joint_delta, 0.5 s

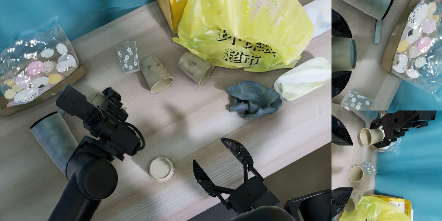R joints 14 -52 77 -112 -8 -26 -68, 190 -113 193, 94 17 -29, 18 -98 0, 76. L joints -20 25 -57 -100 87 3 74, 425 67 108, 51 6 -86, 40 -90 17, 59. Camera 187 1 1099, 15 -8 -99, -47 -88 0

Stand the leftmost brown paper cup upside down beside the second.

R500500500500500500500501 L605563425420300422468495
